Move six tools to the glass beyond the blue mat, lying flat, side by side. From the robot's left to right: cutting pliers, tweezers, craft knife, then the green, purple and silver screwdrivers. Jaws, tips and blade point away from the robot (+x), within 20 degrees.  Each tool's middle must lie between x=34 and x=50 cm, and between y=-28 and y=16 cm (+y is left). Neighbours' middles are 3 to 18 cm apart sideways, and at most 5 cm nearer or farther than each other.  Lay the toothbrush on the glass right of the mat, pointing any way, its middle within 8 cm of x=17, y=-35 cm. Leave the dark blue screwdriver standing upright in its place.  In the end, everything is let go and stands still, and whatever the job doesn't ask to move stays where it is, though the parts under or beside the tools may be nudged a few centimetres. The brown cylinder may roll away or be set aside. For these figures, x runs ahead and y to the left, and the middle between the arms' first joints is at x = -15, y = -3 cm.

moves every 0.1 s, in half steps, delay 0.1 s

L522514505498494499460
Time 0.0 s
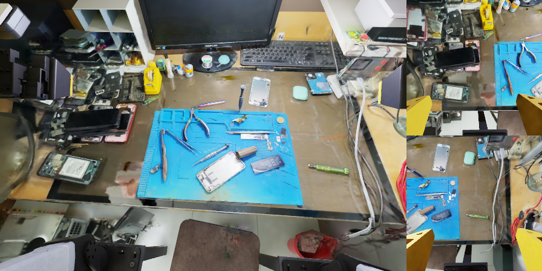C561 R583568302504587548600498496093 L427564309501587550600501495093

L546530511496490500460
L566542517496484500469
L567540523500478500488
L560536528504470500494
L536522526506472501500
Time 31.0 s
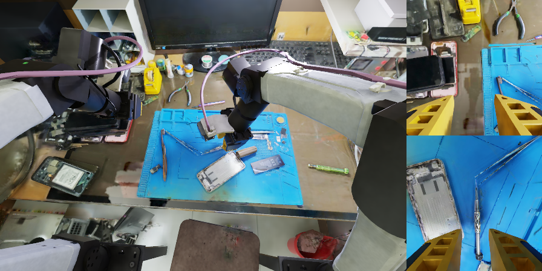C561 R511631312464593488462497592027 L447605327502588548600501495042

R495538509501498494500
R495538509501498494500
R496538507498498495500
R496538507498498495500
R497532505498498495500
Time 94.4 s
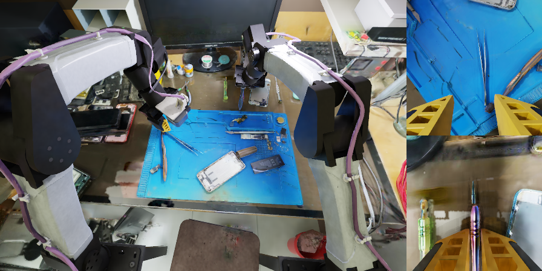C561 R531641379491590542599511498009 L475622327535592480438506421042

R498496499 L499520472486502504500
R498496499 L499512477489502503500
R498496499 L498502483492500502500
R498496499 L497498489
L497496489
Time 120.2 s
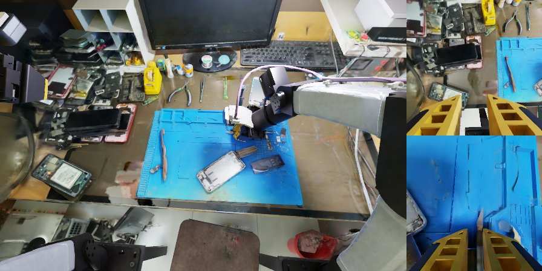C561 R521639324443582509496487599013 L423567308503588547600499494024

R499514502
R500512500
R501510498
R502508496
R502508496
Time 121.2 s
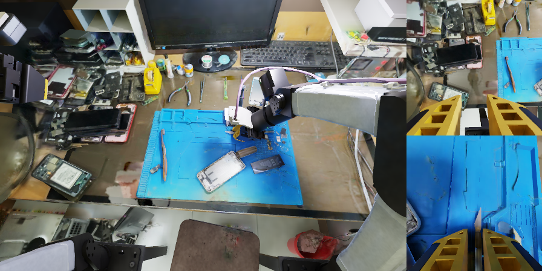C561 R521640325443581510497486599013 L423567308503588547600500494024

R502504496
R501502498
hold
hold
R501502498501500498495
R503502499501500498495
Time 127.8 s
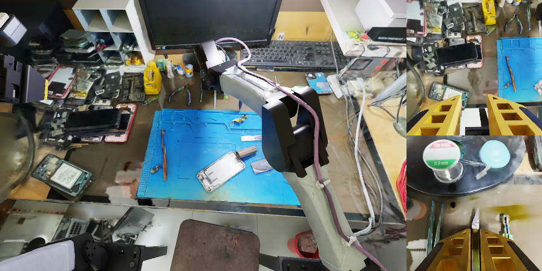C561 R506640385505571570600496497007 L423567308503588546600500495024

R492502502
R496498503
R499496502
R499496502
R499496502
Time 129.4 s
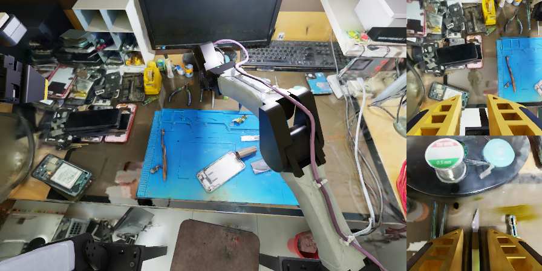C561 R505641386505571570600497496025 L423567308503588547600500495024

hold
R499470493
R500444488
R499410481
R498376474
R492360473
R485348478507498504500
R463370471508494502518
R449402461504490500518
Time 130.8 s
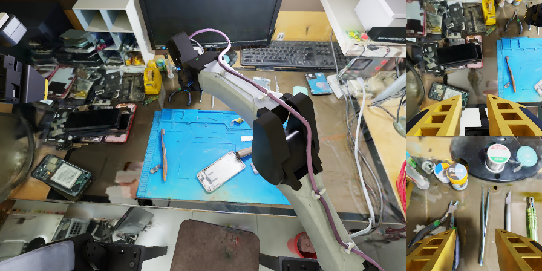C561 R486629370498575566599494511042 L423567308503588547600500495024

R473440424497498501500
R485442444
R490444440499502502500
R493446433496504503500
R492448418495504502500
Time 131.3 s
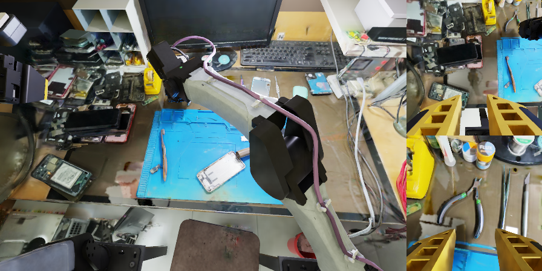C561 R479627358495579562598493516042 L423567308503588547600500495024

R496446436496506503500
R495444434496506503500
R501448428495506502500
R504454413490506501500
R508454431495506502500
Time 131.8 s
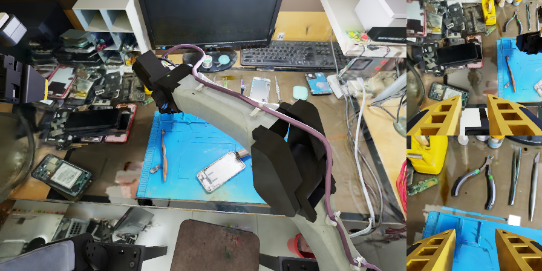C561 R475625344495582556598494518042 L423567308503588547600500495024

R502452428494506503500
R504454422490506501500
R503458411486506501500
R506460426490506501500
R505462421487506502500
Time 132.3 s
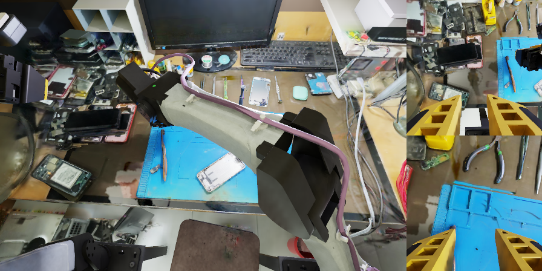C561 R470623330494586551598495519042 L423567308503588547600500495024

R505466416483506502500
R503468406479506500500
R508468422484506500500
R505468421483506502500
R505466423483506502500
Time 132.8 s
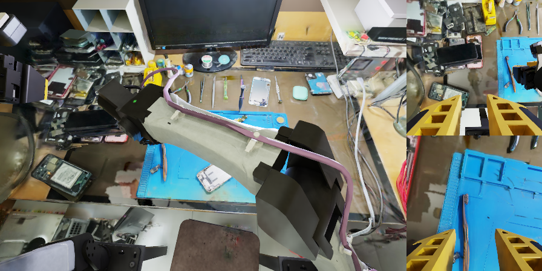C561 R466624315495590542598497519042 L423567308503588547600500495024

R505466428483506502500
R504474434486506501500
R505478446487506502500
R505482457489506503500
R511480472492506502500
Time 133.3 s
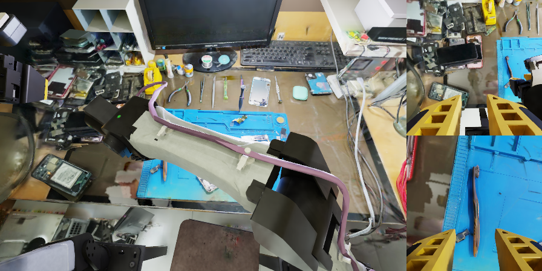C561 R464625306495593536598498519042 L423567308503588547600500495024

R517486482495506502500
R520492488496504500500
R519498490
R517498493
R514498496
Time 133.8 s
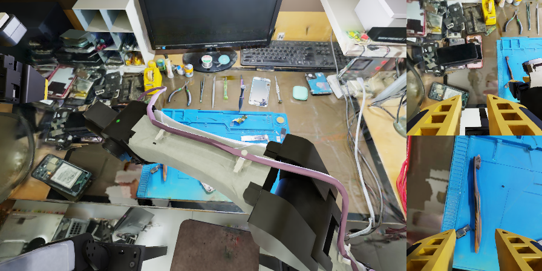C561 R465628304496594533598498519042 L423567308503588547600500495024

R512500500
R512500500
R510494499
R510490499
R508488498
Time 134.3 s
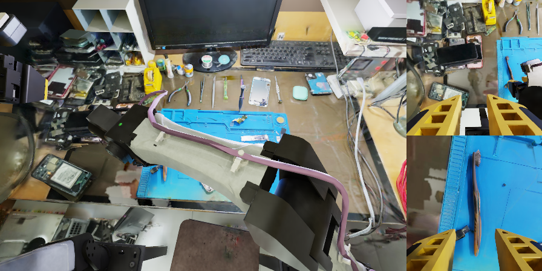C561 R465629304496594533598498519042 L423567308503588547600500495024

R510488499
R511488497
R509488496
R505484498
R502478501
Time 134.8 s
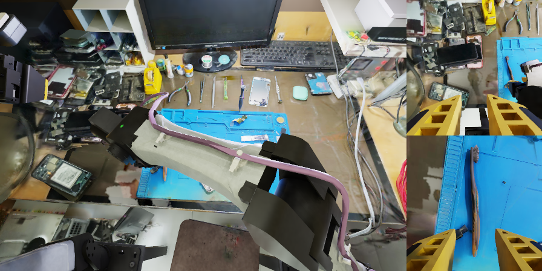C561 R466631303497595532598497519042 L423567308503588547600500495024

R501480503
R502486501
R502498501
R504504502
R504506500
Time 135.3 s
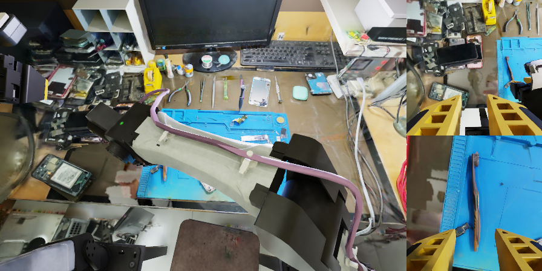C561 R465627304495594533598499518041 L423567308503588547600500495024

R504506500
R504506500
R504506502
R503506499
R503506499
R503506499
R503506499
R500526512499500497495
R501540523499500497495
R500550530499498497495
R496562525499498497495
R492570514499496497500
R490572506498494495500
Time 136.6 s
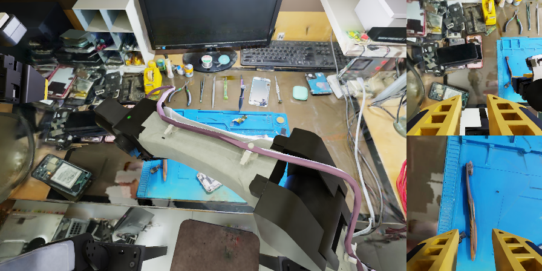C561 R467631307495594534599500515033 L423567308503588547600500495024

R489562503497494496500
R485552506499494497500
R489550503499494497500
R492552502499494497500
R495554502498494495500
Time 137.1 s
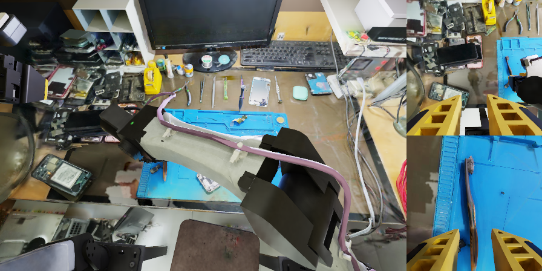C561 R466635308495594534599500515033 L423567308503588547600500495024

R492552502498494495500
R491548504499494497500
R491542504499494497500
R492538502499494497500
R494536503499494497500
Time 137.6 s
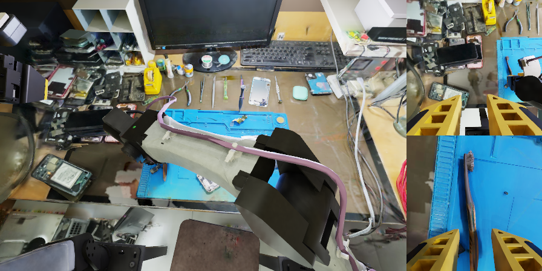C561 R466637308494594534599500516033 L423567308503588547600500495024

R495536502498494495500
R495536502498496495500
R496530500498496495500
R495516502
R494500503
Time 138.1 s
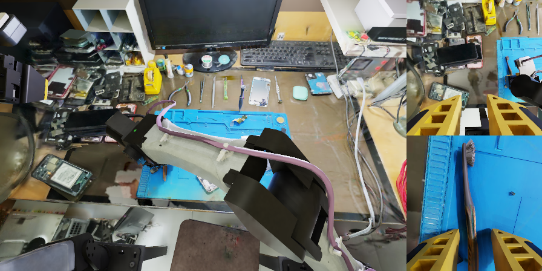C561 R466641308496594533598498518033 L423567308503588547600500495024

R494500503
R495500502
R495500502
hold
hold
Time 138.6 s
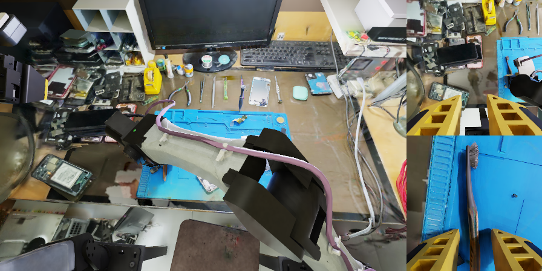C561 R465641308495594533598498518033 L423567308503588547600500495024

hold
hold
R503500499500500500495
R503500499500500500495
R503500499500500500494
R502500496500500500494
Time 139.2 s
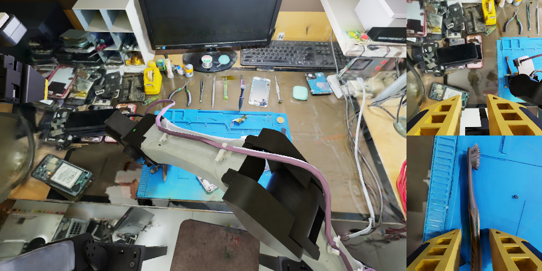C561 R465641308495594533598499518026 L423567308503588547600500495024

R501500498500500500494
R503500499500500500494
R503500499500500500494
R503500499500500500494
R502500496498500499494
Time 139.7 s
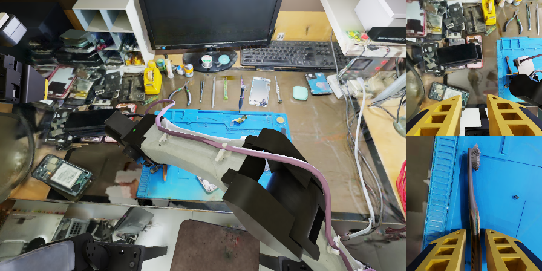C561 R465641309495594534598499518016 L423567308503588547600500495024

R504500497498500499494
R502500496498500499495
R502500496498500499495
R502500496498500499495
R502500496498500499495
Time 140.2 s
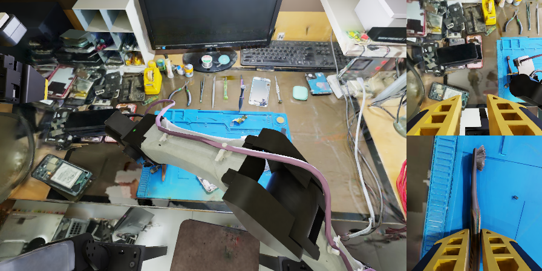C561 R465641309495594534598498518010 L423567308503588547600500495024

R502500496498500499495
R502500496498500499507
hold
hold
hold
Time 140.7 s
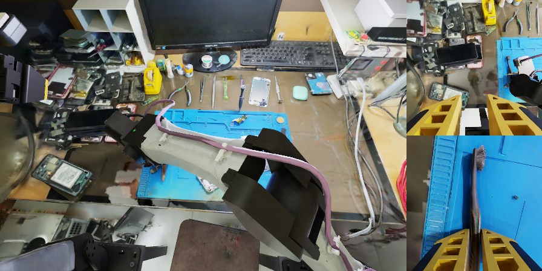C561 R465641309495594534598498518010 L423567308503588547600500495024

R501478498
R501454498
R501424498
R499396502
R506392506504502505500
R521398503504502505500
R547402498505504503500
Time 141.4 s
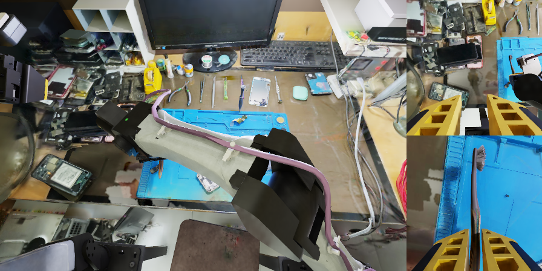C561 R465633308497595531598497518010 L423567308503588547600500495024

R564392500508506507500
R582398504510506507500
R592410507511506506500
R587426508511506506500
R582440508512504507500
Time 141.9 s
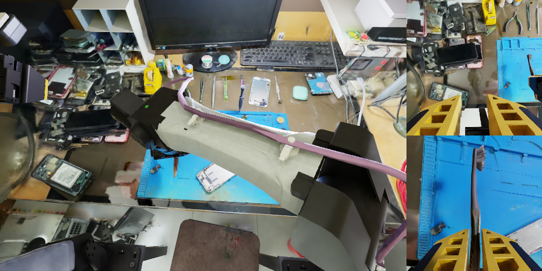C561 R481623306500595531599496514010 L423567308503588547600500495024

R580448507513502509500
R581448510515502510500
R550446518516500513500
R544448519517500514500
R550456516516498513500
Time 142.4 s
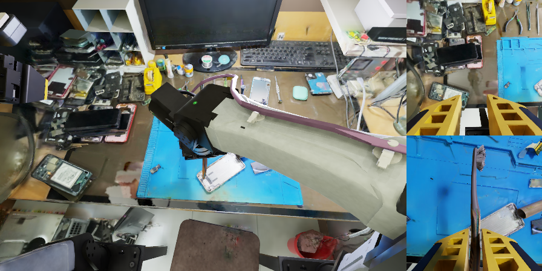C561 R499620304502595531599495512010 L423567308503588547600500495024

R572464510513500509500
R551458514515500510500
R550460516517498511500
R554466513517496511500
R574472511513498509500
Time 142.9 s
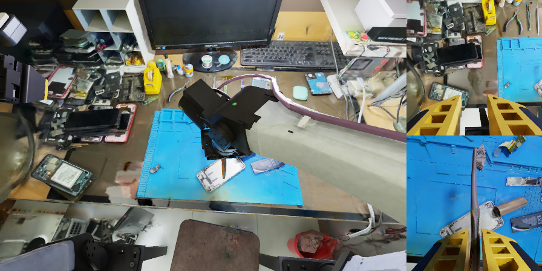C561 R511620303502595531599495511010 L423567308503588547600500495024

R552466517516498509500
R547466519516496509500
R552474517516496509500
R571480511514496508500
R555474516514498508500
